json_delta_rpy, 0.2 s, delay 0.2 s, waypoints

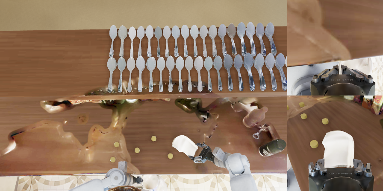R 316 -322 37, 42 54 -73, 79 -61 0, 75. L 175 -33 -73, 5 -43 -90, -8 -90 43, 8. Camera 40 -43 1380, 43 -2 -91, -5 -100 0

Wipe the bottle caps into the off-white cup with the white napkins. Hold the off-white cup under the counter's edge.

{"right": {"position": {"x": -4.6, "y": 2.6, "z": -10.1}, "rotation": {"roll": 0.0, "pitch": -0.1, "yaw": 0.1}, "grip": 0.34}, "left": {"position": {"x": -0.6, "y": 2.2, "z": -1.8}, "rotation": {"roll": 0.2, "pitch": 0.4, "yaw": -0.7}, "grip": 0.00}}
